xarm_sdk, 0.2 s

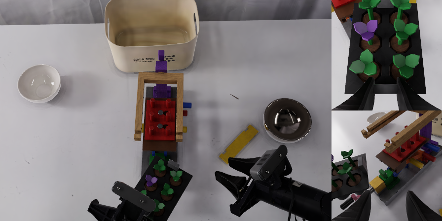R 244 -137 209, 52 72 -46, 69 -67 -26, 39. L 169 35 183, 51 -33 -79, -54 -84 0, 24. Camera -3 -4 968, 45 -1 -89, -3 -100 0
right.set_servo_cartesian([243.6, -137.0, 208.6, -150.8, -58.1, 20.6])
right.set_gripper_position(331)
left.set_servo_cartesian([169.3, 34.7, 182.6, -180.0, -37.4, -32.6])
left.set_gripper_position(202)

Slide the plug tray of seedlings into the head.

right.set_servo_cartesian([252.2, -142.8, 208.4, -145.7, -58.8, 11.6])
right.set_gripper_position(339)
left.set_servo_cartesian([179.1, 28.2, 192.4, -179.6, -38.9, -24.0])
left.set_gripper_position(0)
